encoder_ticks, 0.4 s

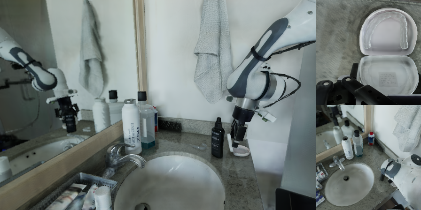R joints -58 0 17 -147 21 152 -78, 368 -297 46, 19 6 -98, -29 96 0, 87. Camera 264 448 402, 54 -81 -25, -84 -55 -3
1383,2051,2244,375,2290,3781,1164,87

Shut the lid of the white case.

1392,2073,2243,391,2268,3786,1198,87
